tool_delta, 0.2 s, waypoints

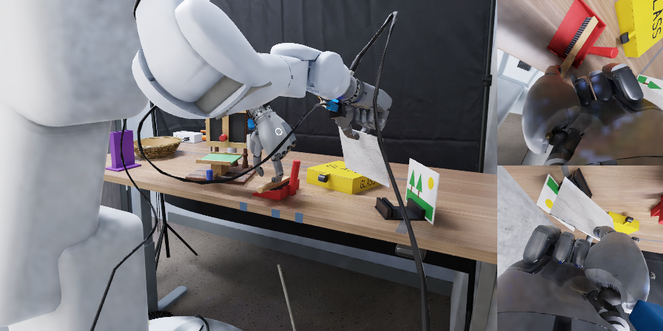R 263 139 890, 14 91 38, -93 26 -28, 0, tips -40 -161 228, -38 -166 228, -20 -146 137, 1 -147 132, 19 -153 122. L 55 265 990, -7 91 41, 83 28 -48, 26, tips -35 152 232, -33 185 232, -8 146 136, 12 148 131, 31 154 121. Camera 336, 0 23 97, 100 -1 0

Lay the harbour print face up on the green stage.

R486529495502500492500 L508483492500490499503t500501500m500500500r500500500
